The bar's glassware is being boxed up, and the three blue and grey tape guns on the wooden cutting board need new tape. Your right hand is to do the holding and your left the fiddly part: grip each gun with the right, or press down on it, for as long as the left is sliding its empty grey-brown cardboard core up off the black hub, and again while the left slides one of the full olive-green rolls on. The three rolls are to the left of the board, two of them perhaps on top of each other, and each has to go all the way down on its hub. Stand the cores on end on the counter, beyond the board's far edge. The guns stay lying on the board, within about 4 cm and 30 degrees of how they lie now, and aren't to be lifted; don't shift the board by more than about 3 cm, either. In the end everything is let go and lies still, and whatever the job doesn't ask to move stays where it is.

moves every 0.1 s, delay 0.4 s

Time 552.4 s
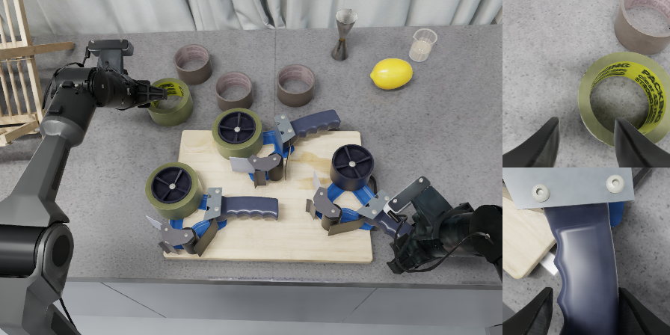C562 R553668303478594527581502558042 L431658380504582557600500493038

L500508514
L500500508
L500494505
L499492503
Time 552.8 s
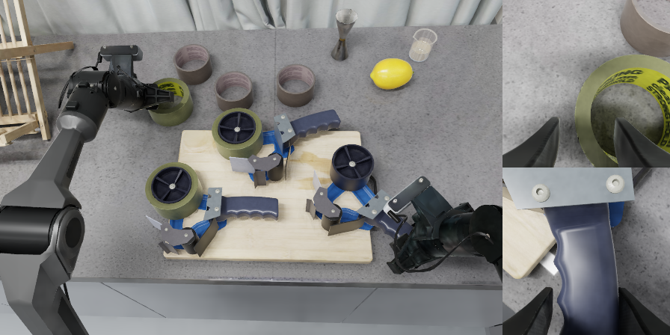C562 R553668303478594527581502558042 L432668386504583556600500493038

L499491502
L499492502501500500462
L499492502501500500462
L499494501501500500478
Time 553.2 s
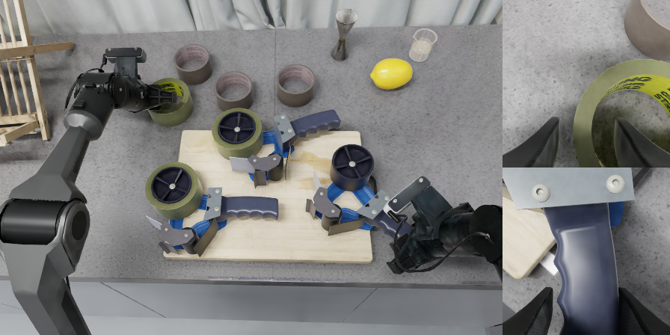C562 R553668303478594527581502558042 L432671388504583556600500493038

L499497499500500500486
L499496499501500500486
L499496499501500500486
L500492500
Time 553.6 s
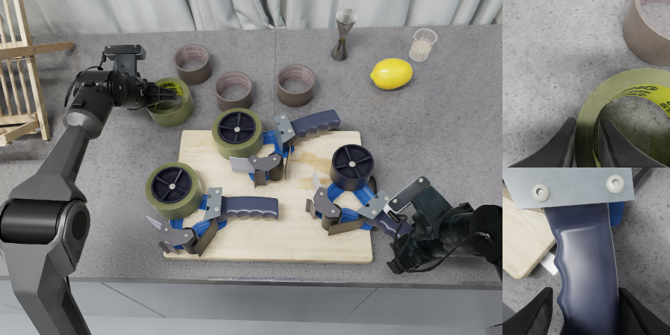C562 R553668303478594527581502558042 L432670389504582557600500492015

L500487500
L500474500
L500462500
L500454500
L501452499
L501466499
